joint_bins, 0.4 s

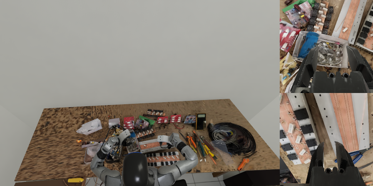R joints -48 -74 61 -3 18 32 62, 255 -238 71, 2 13 -99, 98 -20 0, 22. L joints -41 53 -18 -27 -46 75 -35, 286 65 155, 34 -65 -67, -88 -48 2, 54. Camera -129 -13 1134, 68 -2 -74, -5 -100 -2

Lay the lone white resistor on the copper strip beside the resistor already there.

145 105 131 158 118 70 132 70 128 128 128 128 128 128 128 167
